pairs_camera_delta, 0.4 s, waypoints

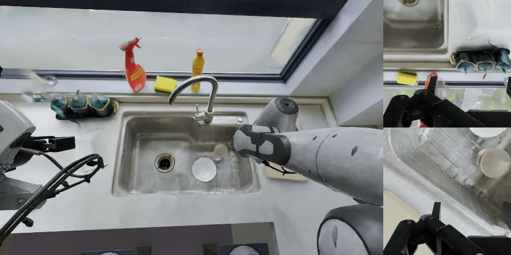R 252 87 855, -4 44 90, -64 -71 31, 80. L -343 33 484, -7 -3 100, -100 0 -7, 89. Camera 867, 7 -45 -89

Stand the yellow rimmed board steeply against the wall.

R: position x=+185 y=-18 z=+20 rotation rx=-2.9 ry=+12.5 rz=+28.1 grip=+1
